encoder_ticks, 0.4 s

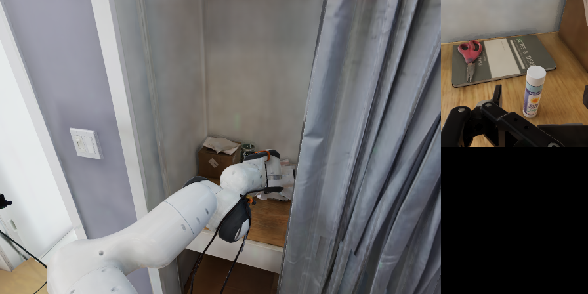R joints -8 78 12 -41 53 98 62, 763 183 89, -7 90 -44, 100 8 1, 87. Camera -75 -333 782, 74 51 -44, 57 -82 -1
1953,2932,2179,1577,2655,3163,2755,87

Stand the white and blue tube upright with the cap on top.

1966,2878,2149,1562,2619,3134,2781,88
